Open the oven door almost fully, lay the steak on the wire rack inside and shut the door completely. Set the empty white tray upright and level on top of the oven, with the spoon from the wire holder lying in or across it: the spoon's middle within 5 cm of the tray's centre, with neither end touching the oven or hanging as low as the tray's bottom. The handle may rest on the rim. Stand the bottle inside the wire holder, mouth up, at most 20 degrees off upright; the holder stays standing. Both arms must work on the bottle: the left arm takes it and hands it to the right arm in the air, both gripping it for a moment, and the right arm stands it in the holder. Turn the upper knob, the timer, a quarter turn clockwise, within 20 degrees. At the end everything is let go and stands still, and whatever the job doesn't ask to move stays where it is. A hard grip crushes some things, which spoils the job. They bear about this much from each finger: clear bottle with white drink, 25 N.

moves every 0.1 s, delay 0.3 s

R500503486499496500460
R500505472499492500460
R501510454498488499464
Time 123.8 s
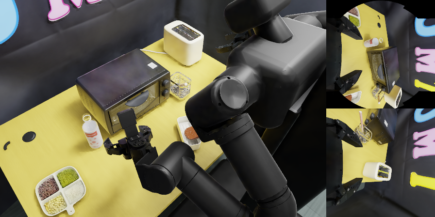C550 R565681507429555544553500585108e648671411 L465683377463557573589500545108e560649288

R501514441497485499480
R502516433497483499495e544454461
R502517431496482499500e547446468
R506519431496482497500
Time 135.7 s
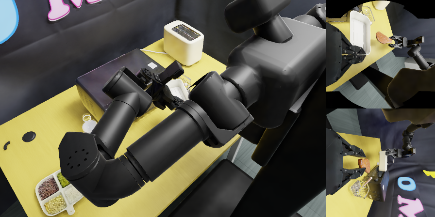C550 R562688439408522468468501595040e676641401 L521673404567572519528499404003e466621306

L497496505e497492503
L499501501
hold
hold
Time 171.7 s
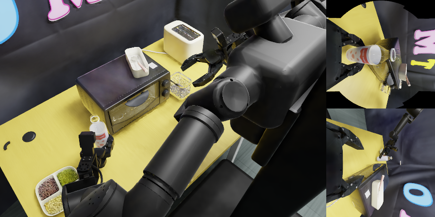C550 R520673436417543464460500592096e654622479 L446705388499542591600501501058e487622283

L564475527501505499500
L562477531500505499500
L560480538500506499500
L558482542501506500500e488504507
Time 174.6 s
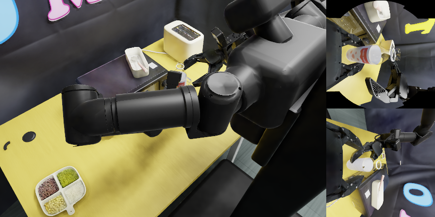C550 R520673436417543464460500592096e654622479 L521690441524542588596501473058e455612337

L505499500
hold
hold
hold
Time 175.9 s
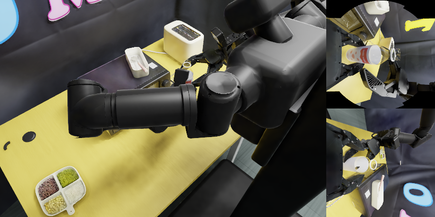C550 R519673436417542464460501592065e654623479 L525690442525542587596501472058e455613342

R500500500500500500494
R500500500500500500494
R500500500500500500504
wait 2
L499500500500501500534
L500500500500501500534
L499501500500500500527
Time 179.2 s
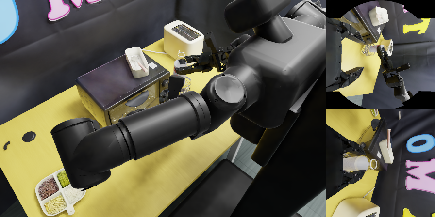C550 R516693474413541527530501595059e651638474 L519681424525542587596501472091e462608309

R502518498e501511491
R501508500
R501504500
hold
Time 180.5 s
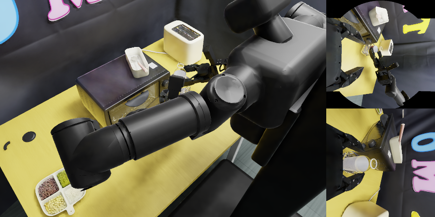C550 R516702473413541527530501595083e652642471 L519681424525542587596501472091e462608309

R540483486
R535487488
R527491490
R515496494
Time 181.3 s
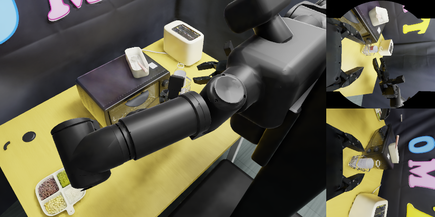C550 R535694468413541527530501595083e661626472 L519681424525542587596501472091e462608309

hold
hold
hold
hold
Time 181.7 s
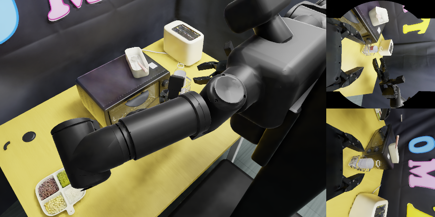C550 R535694468413541527530501595083e661625472 L519681424525542587596501472091e462608309

hold
hold
hold
hold
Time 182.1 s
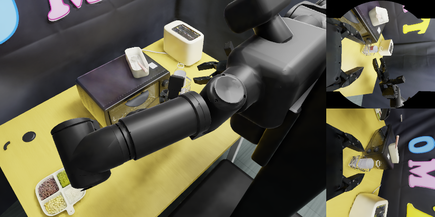C550 R535694467413541527530501595083e661625472 L519681424525542587596501472091e462608309

hold
hold
hold
hold
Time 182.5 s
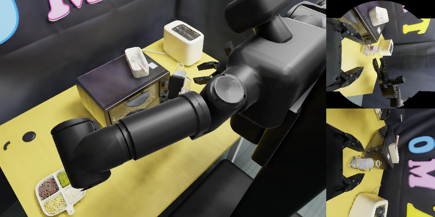C550 R535694467413541527530501595083e661625472 L519681424525542587596501472091e462608309

done
